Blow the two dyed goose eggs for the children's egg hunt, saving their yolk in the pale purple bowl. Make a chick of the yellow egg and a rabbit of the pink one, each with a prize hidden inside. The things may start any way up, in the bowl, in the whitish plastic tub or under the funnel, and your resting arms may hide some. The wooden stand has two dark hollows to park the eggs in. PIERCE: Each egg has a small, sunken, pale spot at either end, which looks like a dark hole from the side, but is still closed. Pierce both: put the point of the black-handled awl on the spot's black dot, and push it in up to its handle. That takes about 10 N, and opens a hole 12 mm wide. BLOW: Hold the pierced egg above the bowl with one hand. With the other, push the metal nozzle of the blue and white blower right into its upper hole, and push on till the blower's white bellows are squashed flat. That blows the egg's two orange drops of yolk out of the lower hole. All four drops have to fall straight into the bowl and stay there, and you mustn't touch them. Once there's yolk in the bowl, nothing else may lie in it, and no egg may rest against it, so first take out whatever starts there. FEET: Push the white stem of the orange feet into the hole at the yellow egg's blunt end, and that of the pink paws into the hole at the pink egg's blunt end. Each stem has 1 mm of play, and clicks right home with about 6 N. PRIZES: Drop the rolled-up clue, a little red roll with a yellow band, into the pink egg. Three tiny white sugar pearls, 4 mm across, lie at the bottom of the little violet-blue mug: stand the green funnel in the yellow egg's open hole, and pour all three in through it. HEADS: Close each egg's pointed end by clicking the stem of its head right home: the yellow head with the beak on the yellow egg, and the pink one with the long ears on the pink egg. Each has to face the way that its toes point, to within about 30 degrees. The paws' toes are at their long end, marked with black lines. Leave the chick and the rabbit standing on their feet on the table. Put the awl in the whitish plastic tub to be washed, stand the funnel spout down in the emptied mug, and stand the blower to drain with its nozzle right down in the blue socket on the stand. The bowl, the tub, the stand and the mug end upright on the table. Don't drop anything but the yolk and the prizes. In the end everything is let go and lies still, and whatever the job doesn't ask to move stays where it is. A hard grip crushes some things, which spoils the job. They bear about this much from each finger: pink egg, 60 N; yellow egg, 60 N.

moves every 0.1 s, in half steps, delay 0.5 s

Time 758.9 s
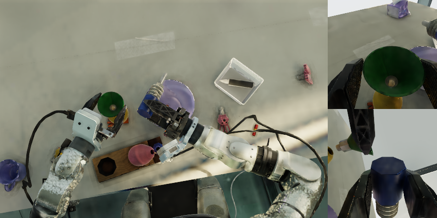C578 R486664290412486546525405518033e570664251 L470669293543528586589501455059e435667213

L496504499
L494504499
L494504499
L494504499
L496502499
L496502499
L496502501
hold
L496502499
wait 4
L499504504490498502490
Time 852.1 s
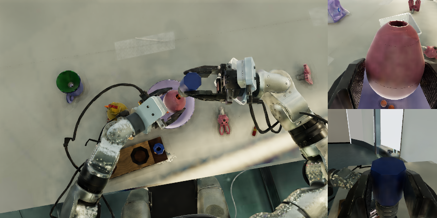C578 R507641295401486499500499600033e576647254 L507683297578530554554509416054e452676232

R497504495 L504494499
R497504495 L504496499
R496502497 L504496499
R498502498 L504496499
L504494499
L504494499
L502496498
L502496498
L502496498
L502496498
L502496500
L502496500
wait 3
R502502500497500504490
R506506503497500506490
R509510507495500507490
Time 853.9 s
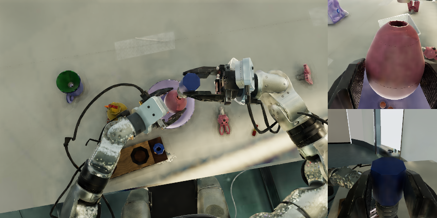C578 R507642295401486499499499600033e576648254 L507682297579530554554510416054e452676232

R511510510497500508490
R509512507497500508490
R507510505
R504506503
hold
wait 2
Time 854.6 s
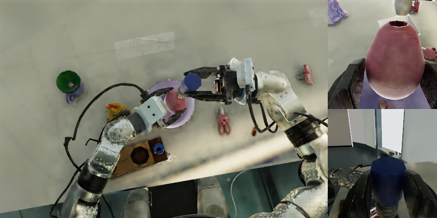C578 R508644295402482498498501600033e575650255 L507682297579530554554510416054e452676232

R502504502
R502504502
R502506500
R502508500
R500510500
R498514502
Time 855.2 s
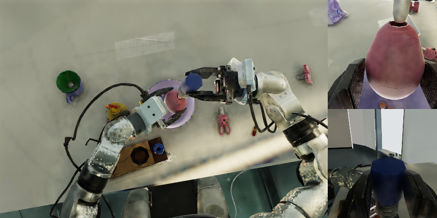C578 R508645296402481499498501600033e575651254 L508682297579530554553510416054e452676232

R498522502
R496528499
R494534499
R492540501
R492544501
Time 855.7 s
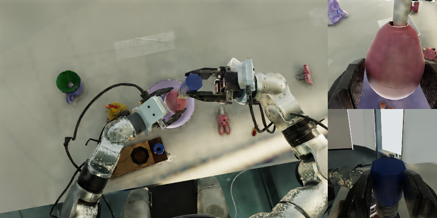C578 R508646296402480499499502600033e574652254 L508682297579530554553510416054e452676232

R492542499 L502496498
R494536497499500496490 L504494499502500498490
R494536497497500495490 L504490499504500499490
R494538497497498493490 L506488501505500497490
R494540499495498493490 L506486501505502497490
